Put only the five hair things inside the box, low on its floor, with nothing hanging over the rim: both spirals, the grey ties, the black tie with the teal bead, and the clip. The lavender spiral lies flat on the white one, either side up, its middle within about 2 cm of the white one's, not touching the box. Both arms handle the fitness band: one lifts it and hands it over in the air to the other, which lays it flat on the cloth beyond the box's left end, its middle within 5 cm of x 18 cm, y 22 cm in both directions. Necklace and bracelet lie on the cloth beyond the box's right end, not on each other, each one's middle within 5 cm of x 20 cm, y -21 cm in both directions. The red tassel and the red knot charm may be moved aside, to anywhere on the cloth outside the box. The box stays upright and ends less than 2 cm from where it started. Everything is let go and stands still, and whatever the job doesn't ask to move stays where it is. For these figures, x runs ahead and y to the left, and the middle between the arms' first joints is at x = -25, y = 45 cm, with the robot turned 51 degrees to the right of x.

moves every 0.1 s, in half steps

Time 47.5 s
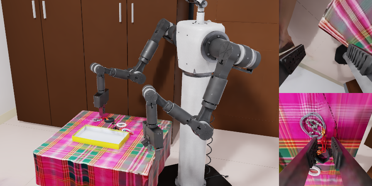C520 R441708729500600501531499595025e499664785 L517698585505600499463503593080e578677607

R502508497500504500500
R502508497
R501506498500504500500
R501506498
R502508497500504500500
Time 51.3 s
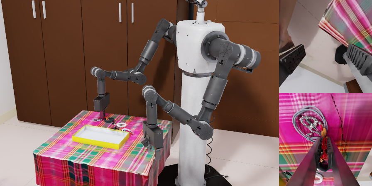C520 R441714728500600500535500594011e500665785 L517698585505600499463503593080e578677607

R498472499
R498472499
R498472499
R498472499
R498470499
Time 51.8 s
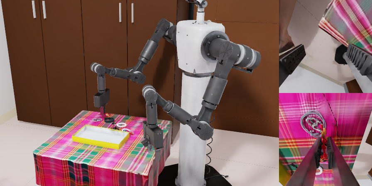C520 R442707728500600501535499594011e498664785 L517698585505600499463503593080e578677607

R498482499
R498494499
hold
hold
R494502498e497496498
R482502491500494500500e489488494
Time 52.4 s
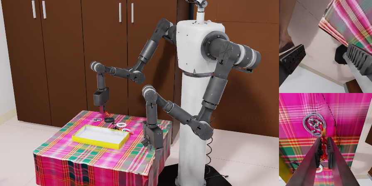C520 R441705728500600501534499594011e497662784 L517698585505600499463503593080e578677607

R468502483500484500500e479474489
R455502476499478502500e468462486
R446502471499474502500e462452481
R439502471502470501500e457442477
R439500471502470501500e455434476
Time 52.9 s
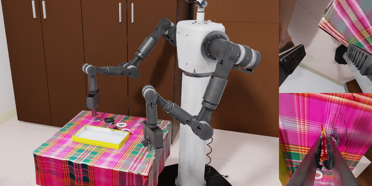C520 R427707721499600500511500599011e488651780 L517698585505600499463503593080e578677607

R440496474500468503500e456430479
R441494478500468503500e459428478
R447494484502470501500e463426479
R454492487502474501500e468430483
R463490492499478502500e474438488
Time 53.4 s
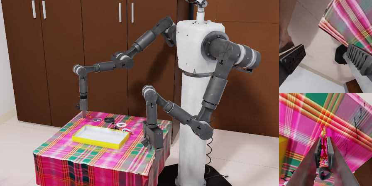C520 R413707716497600500482500598011e479633775 L517698585505600499463503593080e578677607

R471490498499480502500e480450493
R478492503502486501500e486460492
R487494500502492501500e492472491
R497496498e498488496
hold
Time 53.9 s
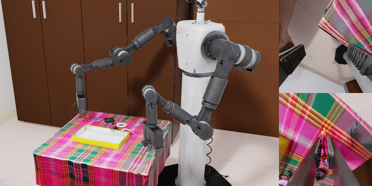C520 R410706716497600499473500596011e476626773 L517698585505600499463503593080e578677607

hold
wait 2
R499512502
R498524503
R498526503
R499522502
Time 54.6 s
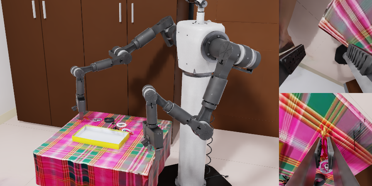C520 R409711716496600500472499596011e476625773 L517698585505600499463503593080e578677607

R500516500
R499516502
R500510500
R500506500
R500504500500500500514
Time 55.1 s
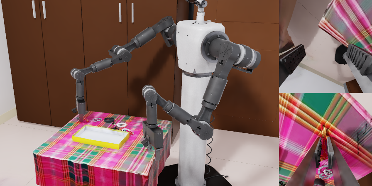C520 R408714717497600500472500596015e475621771 L517698585505600499463503593080e578677607

R503500500500500500514
hold
Re498492496
Re498488496
R496498505
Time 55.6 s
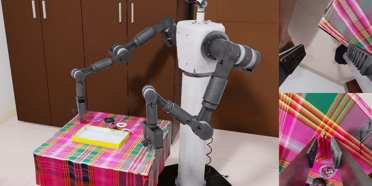C520 R409714716497600499472500596025e475622772 L517698585505600499463503593080e578677607

R497488500
R500476500
R499474502
R496480502
R499480502500500500540
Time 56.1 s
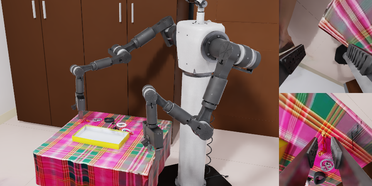C520 R408708716496600499472500596025e475623773 L517698585505600499463503593080e578677607

R500472500500500500540
R497484500500500500526
R497498500500500500506
Re504506495
Re505508496
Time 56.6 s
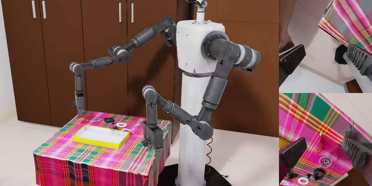C520 R407704716496600499473499596068e475624774 L517698585505600499463503593080e578677607

R504502495
hold
hold
hold
hold
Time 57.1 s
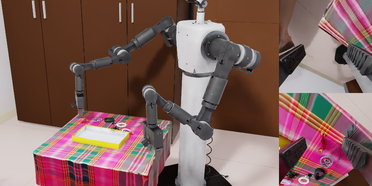C520 R408705716496600499473500596068e475625774 L517698585505600499463503593080e578677607

hold
hold
hold
R500500500500498500500e500506503
R501500506499494502500e501518511
R507500510499488502500e503538525
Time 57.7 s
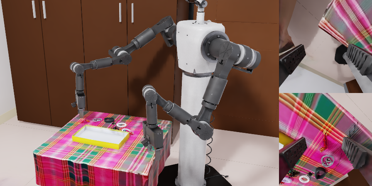C520 R409704716496600498469501595068e475628776 L517698585505600499463503593080e578677607

R511504521500480503500e506550532
R523506520500476503500e510558540
R536508522502472501500e512564547
R553510523502466501500e517566551
R563512523502464501500e519568555
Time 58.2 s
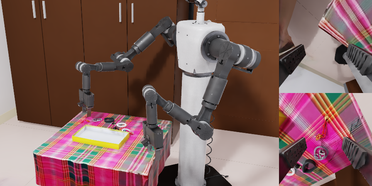C520 R419704720495600497444500583068e478642786 L517698585505600499463503593080e578677607

R569516525503466500500e521560551
R566514523501470498500e519550545
R557512518501478498500e516538535
R533508513503486500500e511522521
R511504506e504508508
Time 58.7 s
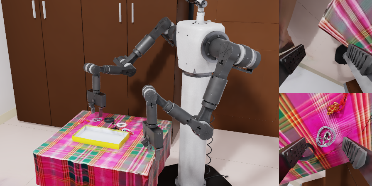C520 R433707724497600498428500569068e482652795 L517698585505600499463503593080e578677607

hold
hold
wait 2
R499506502499502502500
R500514500
R502516501
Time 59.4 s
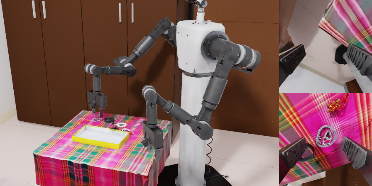C520 R433708724497600497428500569068e483653796 L517698585505600499463503593080e578677607

R500514500501502498500
R501512498
R500508500
R500506500
R500508500
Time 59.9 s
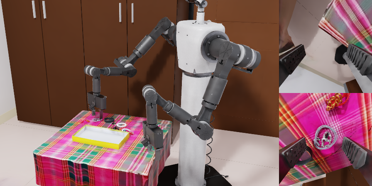C520 R433711724497600498429499570068e483654795 L517698585505600499463503593080e578677607

R500508500
R500508500
R500508500
R502506501
R500504500
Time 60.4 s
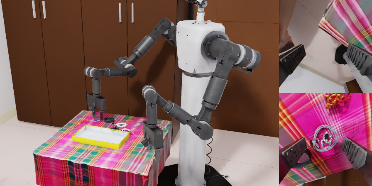C520 R433713725497600498429500570068e483654796 L517698585505600499463503593080e578677607

R500506500
R500506500
R500504500
R500504500
R500506500
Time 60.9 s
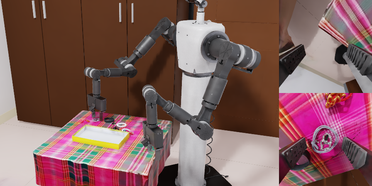C520 R433714725497600498429500570068e484654796 L517698585505600499463503593080e578677607

R500504500
R500504500
R500506500
R500504500
R500504500
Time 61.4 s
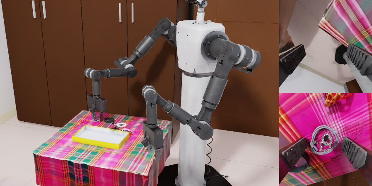C520 R432715725497600498429500570068e484655796 L517698585505600499463503593080e578677607

hold
hold
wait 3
R500504500
R500506500
R502504501500502500495
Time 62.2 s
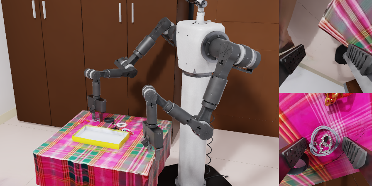C520 R432716725497600498429500571066e484655796 L517698585505600499463503593080e578677607

R502500501500500500495
R500500500500500500490
R498500499500500500490
R500500500500500500490
R500500500500500500490
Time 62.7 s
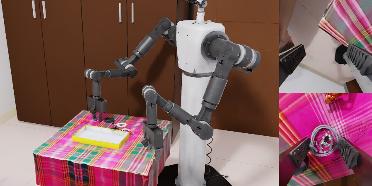C520 R433717725497600498429500571054e484655796 L517698585505600499463503593080e578677607

R500500500500500500490
R500500500500500500495
R500500500500500500495
R500488500500500500495
R500476500500500500505
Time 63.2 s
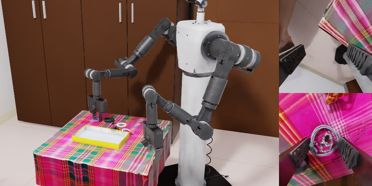C520 R433716725497600498429500570054e484655796 L517698585505600499463503593080e578677607

R498472499
R498472499
R498470499
R498470499
R498472499
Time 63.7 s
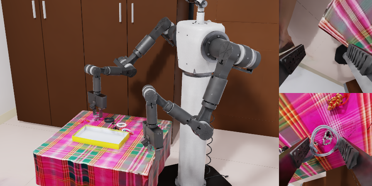C520 R434708724498600498429500570054e483653795 L517698585505600499463503593080e578677607

R497484500
R497494500
hold
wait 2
R498500486497498500500e499496494
R495496448492490501500e495482476
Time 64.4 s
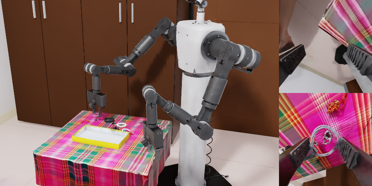C520 R433707722497600496428501569054e482651793 L517698585505600499463503593080e578677607

R489490406488480503500e488460453
R489482370482472507500e487440432
R489474353481470508500e490428421
R492468353483470512500e495418418
R492464365485474513500e499418423
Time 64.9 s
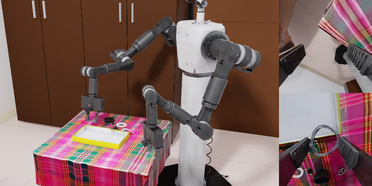C520 R429702687493597479412504548054e480636777 L517698585505600499463503593080e578677607

R493466391487478513500e504426435
R494470420490484513500e506442449
R495480454495490509500e506464469
R499492482e503484487
R502498494
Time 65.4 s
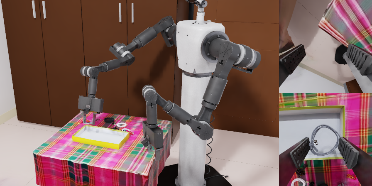C520 R428698673488595472408500538054e480625767 L517698585505600499463503593080e578677607

hold
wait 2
R500512500
R500524500
R503528500
R504528498
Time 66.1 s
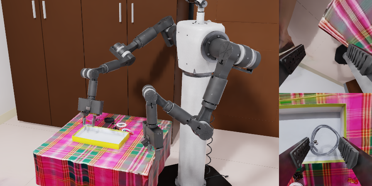C520 R427701672487595472407499538054e481625766 L517698585505600499463503593080e578677607

R504522498
R504522498
R503526500
R503528500
R503528500
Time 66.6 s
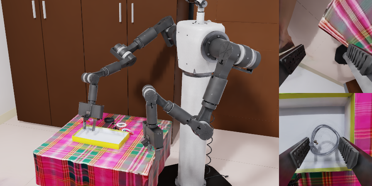C520 R427708672487595472407499538054e483625764 L517698585505600499463503593080e578677607

R504520498
R504516498
R503516500
R503512500
R501508498
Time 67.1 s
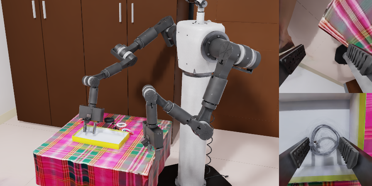C520 R428712672488595472407499538054e484625762 L517698585505600499463503593080e578677607

R501504498500500500514
R501500498500500500510
hold
hold
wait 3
R500488500
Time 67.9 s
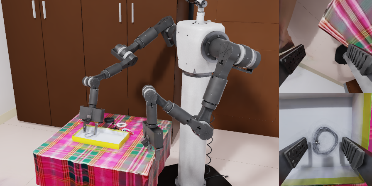C520 R428712671488595472407500538064e484625762 L517698585505600499463503593080e578677607

R500476500
R500472500
R496474502
R497474500
R499472502
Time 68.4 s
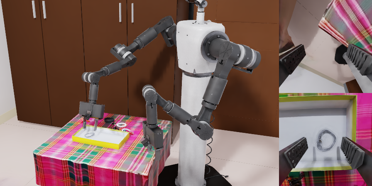C520 R429705671488595471407500538064e483625764 L517698585505600499463503593080e578677607

R497472500500500500495
R497472500500500500495
R497480500500502500490
R497492500500500500490
R500498500500500500490
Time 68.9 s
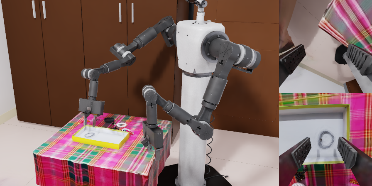C520 R429701671488595471407500538049e482625765 L517698585505600499463503593080e578677607

R500498500500500500491
R499500502500500500495
hold
hold
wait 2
R499500504500502500500e498506506
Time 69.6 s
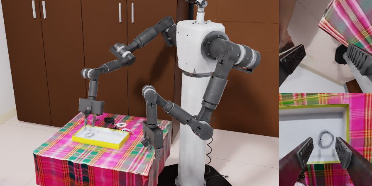C520 R428700671488595471408500538042e481625766 L517698585505600499463503593080e578677607

R492502517498508499500e494514518
R486504535500518497500e487526533
R481506554502524497500e485534546
R480508568501528496500e482544559
R484512583501534496500e483550575
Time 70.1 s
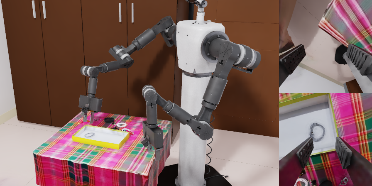C520 R425700683485595474418503558042e478632777 L517698585505600499463503593080e578677607

R492516595502536497500e484554583
R499518603504536498500e489552587
R508520607504536498500e492550590
R517518606506534499500e497546589
R522518603506532499500e501540584
